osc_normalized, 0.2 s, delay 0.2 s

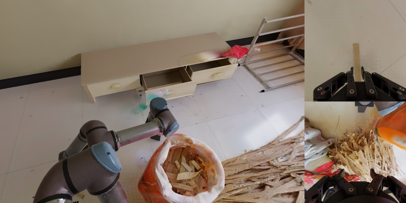R 381 -444 731, 49 1 -87, -3 100 -1, 88. L -484 -249 38, 0 0 -100, 8 100 0, 29. Camera 139 -183 1349, -18 56 -81, 95 30 0

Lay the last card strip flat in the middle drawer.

[0.000, 0.000, 0.000, 0.000, 0.000, 0.000, -1.00, 0.001, -0.002, -0.017, 0.001, 0.000, 0.014, 0.35]
